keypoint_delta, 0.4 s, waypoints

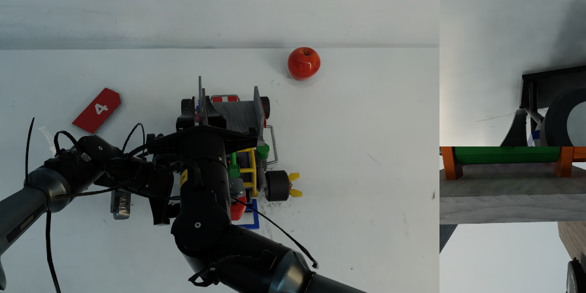R -28 416 328, -7 21 98, -100 0 -7, 14. L -59 618 290, 60 78 17, -5 -18 98, 69. Camera 684, 0 85 53, 100 0 0

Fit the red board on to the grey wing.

R521481432496528492506516496 L462463495504492508489510503
